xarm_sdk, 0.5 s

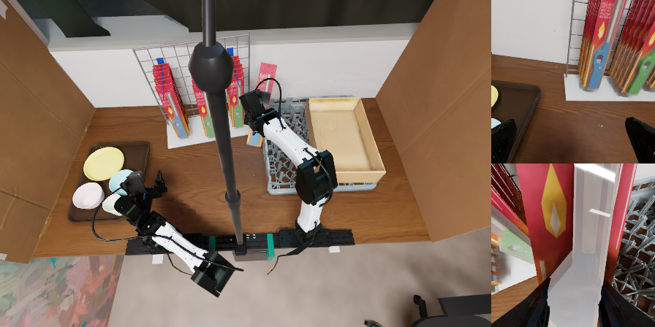R 453 -94 246, 74 -12 -66, -22 -97 -7, 37. L 223 337 200, 99 6 -13, 7 -99 12, 91. Camera -186 -19 976, 49 -1 -87, -4 -100 -1
right.set_servo_cartesian([453.4, -93.9, 246.3, -173.7, -48.4, -17.4])
right.set_gripper_position(343)
left.set_servo_cartesian([222.6, 337.1, 199.9, 137.8, -79.7, 46.0])
left.set_gripper_position(850)

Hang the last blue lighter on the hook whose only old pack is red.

right.set_servo_cartesian([428.6, -77.7, 247.0, -172.3, -70.7, -15.0])
right.set_gripper_position(0)
left.set_servo_cartesian([222.6, 337.1, 199.9, 138.0, -79.6, 45.6])
